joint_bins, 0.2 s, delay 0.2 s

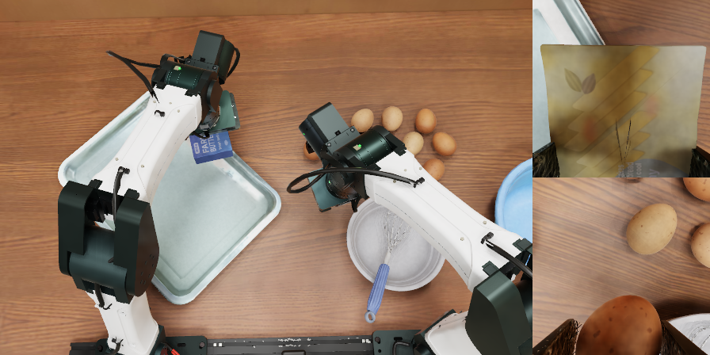R joints 33 95 70 -58 4 14, 278 -90 111, 14 1 -99, 30 -95 3, 45. L joints -18 113 93 -57 -9 -28, 417 146 118, 26 8 -96, 20 -98 -2, 72. Camera 27 33 898, 34 0 -94, -3 -100 -1

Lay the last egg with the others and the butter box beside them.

109 130 129 129 127 120 111 121 139 144 125 130 133 183
